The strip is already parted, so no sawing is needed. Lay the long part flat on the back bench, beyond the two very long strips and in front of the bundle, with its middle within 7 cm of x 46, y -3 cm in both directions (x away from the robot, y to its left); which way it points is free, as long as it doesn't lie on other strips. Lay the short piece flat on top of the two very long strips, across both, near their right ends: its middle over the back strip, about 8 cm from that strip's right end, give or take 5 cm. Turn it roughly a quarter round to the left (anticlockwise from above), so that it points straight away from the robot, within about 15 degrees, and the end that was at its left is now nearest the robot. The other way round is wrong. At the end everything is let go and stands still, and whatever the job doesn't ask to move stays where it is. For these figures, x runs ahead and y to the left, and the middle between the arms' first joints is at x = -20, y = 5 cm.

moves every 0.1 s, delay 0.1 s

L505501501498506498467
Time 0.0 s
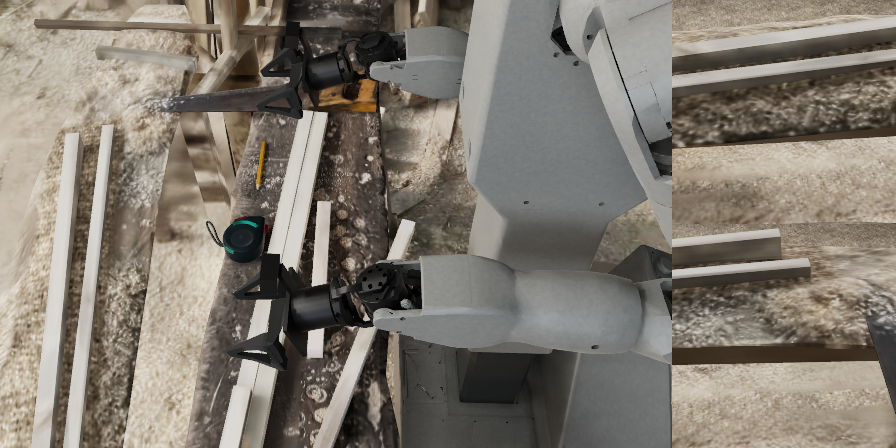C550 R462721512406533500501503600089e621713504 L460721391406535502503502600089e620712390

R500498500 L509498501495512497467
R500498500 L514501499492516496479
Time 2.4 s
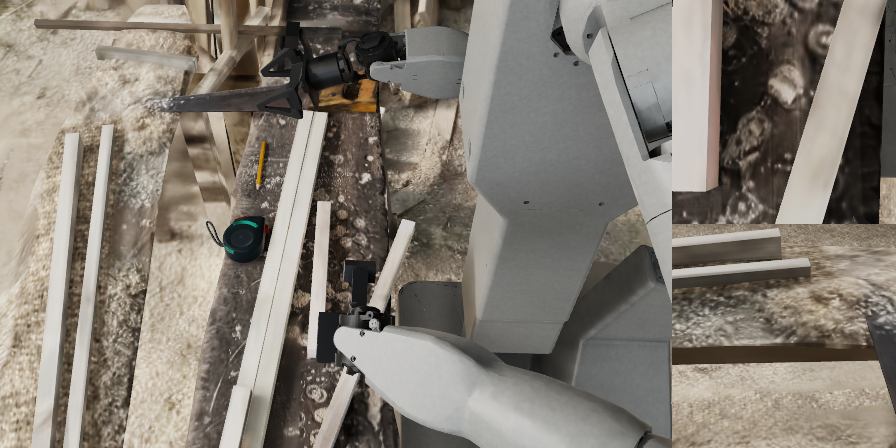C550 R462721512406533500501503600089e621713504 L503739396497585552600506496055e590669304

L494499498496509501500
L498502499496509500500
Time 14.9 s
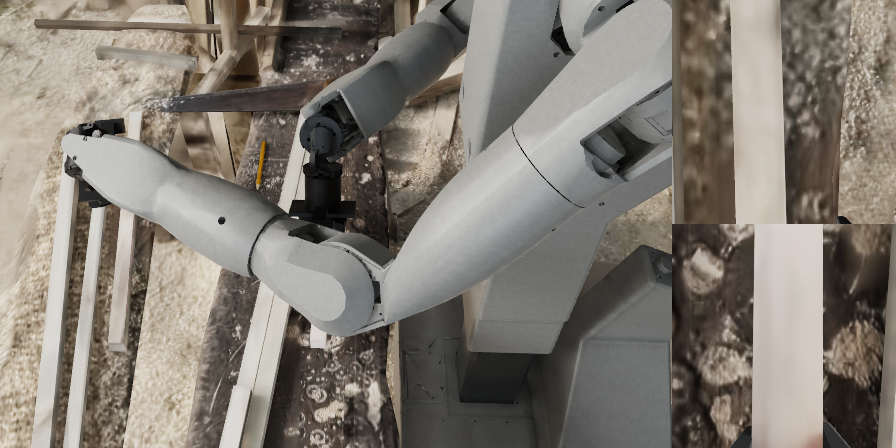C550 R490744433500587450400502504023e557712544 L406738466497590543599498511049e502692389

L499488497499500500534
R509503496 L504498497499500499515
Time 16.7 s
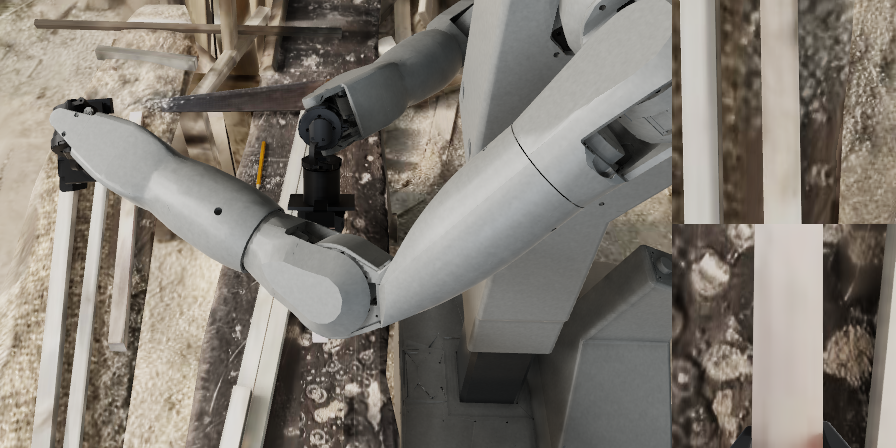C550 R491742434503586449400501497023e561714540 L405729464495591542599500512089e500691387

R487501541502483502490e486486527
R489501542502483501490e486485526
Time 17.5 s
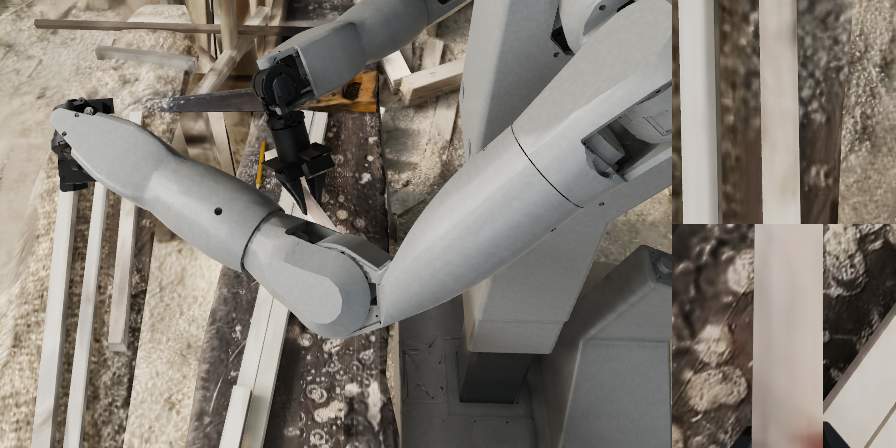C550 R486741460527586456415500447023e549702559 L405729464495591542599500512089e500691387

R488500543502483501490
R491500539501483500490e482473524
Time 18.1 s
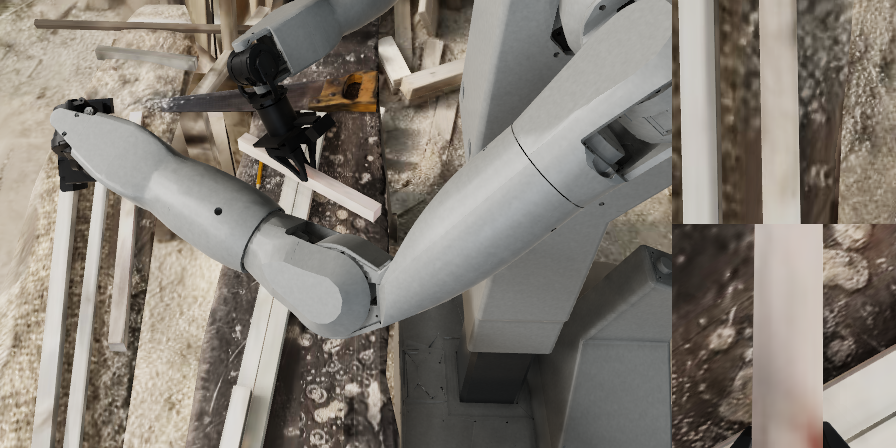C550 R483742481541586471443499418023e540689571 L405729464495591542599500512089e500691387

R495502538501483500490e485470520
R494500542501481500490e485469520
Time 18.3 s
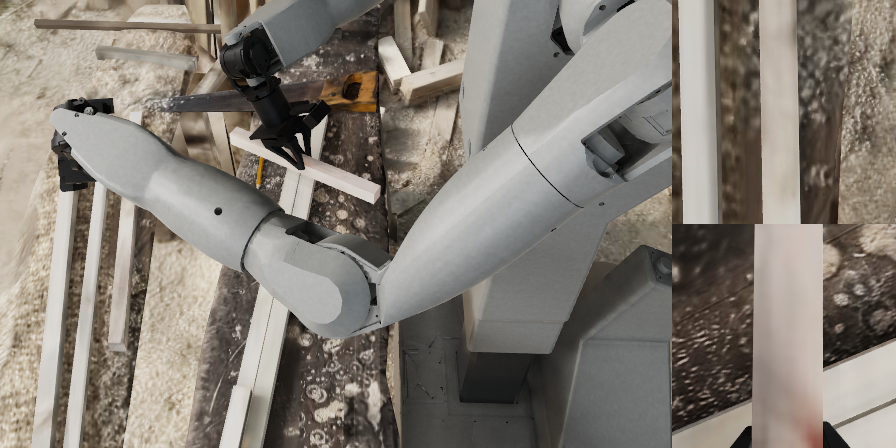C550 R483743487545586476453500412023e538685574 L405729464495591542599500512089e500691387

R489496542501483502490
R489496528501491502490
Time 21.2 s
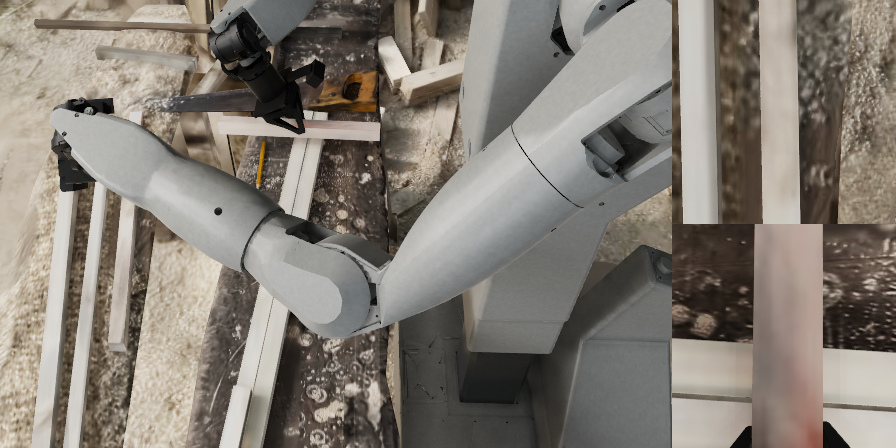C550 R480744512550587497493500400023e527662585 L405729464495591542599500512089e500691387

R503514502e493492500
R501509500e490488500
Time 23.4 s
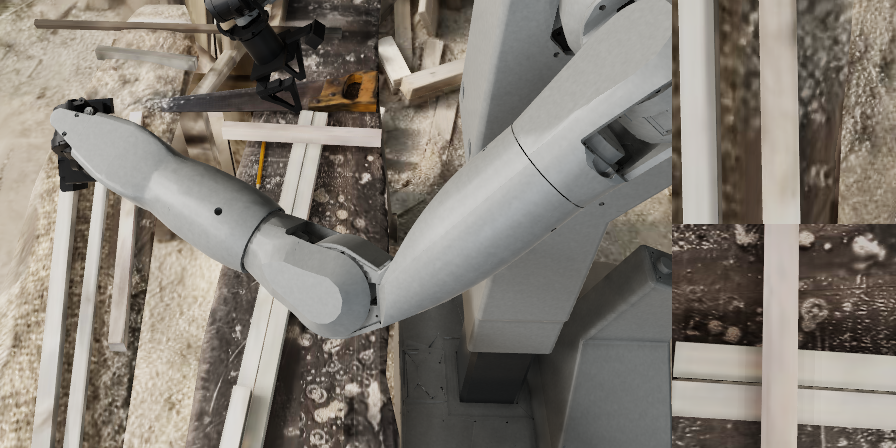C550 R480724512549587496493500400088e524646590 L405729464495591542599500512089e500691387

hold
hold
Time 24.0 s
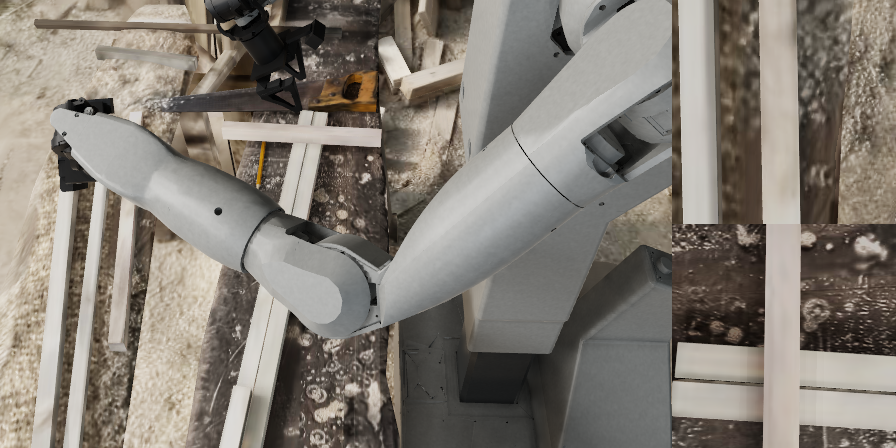C550 R480724512549587497493500400088e524646590 L405729464495591542599500512089e500691387

hold
hold
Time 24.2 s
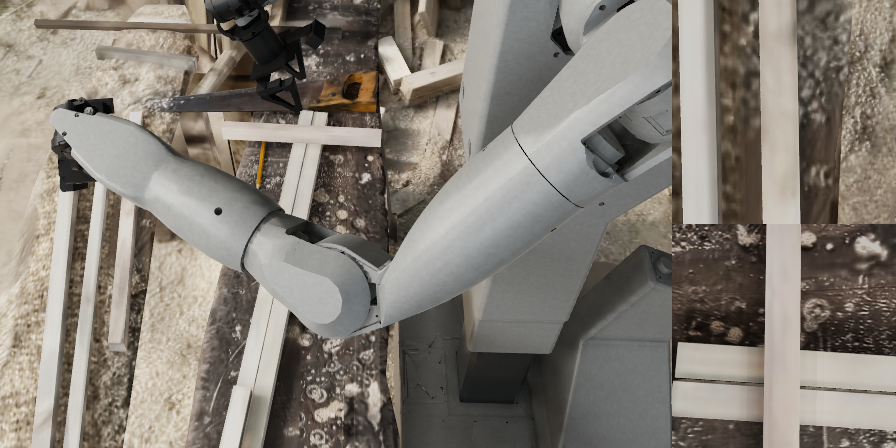C550 R480724513549587497493500400088e524646590 L405729464495591542599500512089e500691387

hold
hold
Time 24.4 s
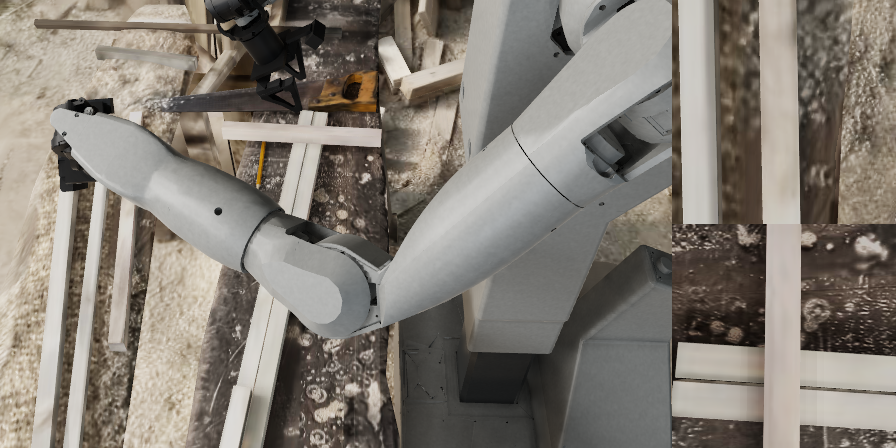C550 R480724513549587497493500400088e524646590 L405729464495591542599500512089e500691387

done
